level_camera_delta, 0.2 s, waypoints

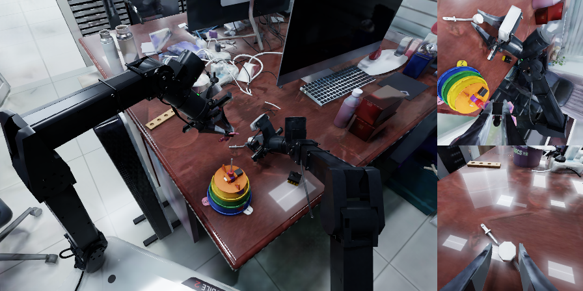R 120 619 557, -66 49 57, 65 -1 76, 37. L 25 434 430, 72 69 -2, 69 -72 -10, 14. Camera 654, 0 75 66, 100 0 0

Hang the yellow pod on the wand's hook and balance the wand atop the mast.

R500499504501501499501 L500500500500500500486
